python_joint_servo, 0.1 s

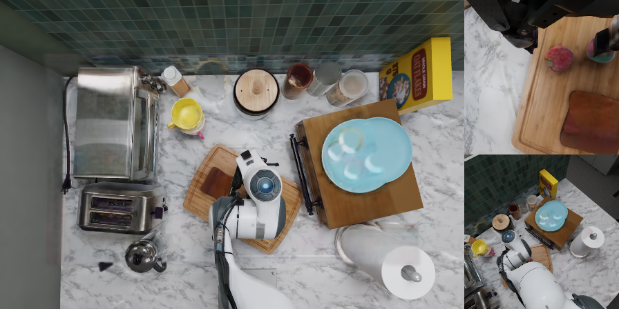R joints 24 -2 -28 -144 -1 142 -73, 463 -25 114, 1 1 -100, -96 29 0, 72. Camera 507 31 1070, 4 2 -100, -1 -100 -2
arm.servo_j([0.424, -0.040, -0.485, -2.511, -0.023, 2.474, -1.276])
arm.gripper.move(0.072)

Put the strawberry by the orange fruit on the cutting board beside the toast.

arm.servo_j([0.423, -0.140, -0.480, -2.475, -0.093, 2.340, -1.220])
